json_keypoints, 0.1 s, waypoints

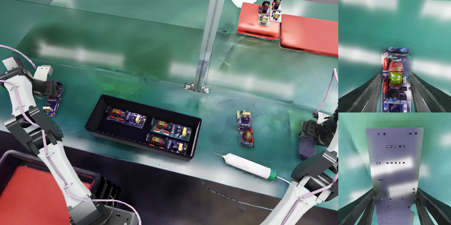R 459 -484 39, 4 -1 -100, -22 -98 0, 62. L 443 651 42, 44 10 -89, 20 -98 -1, 47. Camera 53 4 814, 45 11 -89, 23 -97 0
{"right": {"points": [453.7, -482.8, 159.3, 467.8, -444.3, 39.4, 450.2, -524.0, 39.5]}, "left": {"points": [389.8, 639.2, 148.6, 449.3, 618.3, 41.1, 436.1, 684.4, 42.1]}}

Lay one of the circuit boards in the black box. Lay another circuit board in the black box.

{"right": {"points": [454.1, -483.6, 160.1, 464.0, -465.1, 40.2, 455.2, -504.8, 40.3]}, "left": {"points": [389.0, 638.3, 140.1, 449.0, 620.0, 33.0, 436.4, 682.7, 34.3]}}
